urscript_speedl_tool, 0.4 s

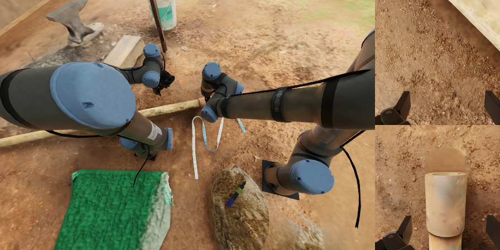R 40 672 509, -5 96 27, 18 27 -95, 87. L -244 645 583, -10 99 8, -60 1 -80, 87. Camera 767, -11 90 43, 99 12 0

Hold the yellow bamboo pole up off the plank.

speedl(in_tool([0.018, -0.004, 0.106, 0.00, 0.00, 0.00]), a=5) # right
rq_move(1) # right
speedl(in_tool([0.000, 0.000, 0.000, 0.00, 0.00, 0.00]), a=5) # left
rq_move(1) # left
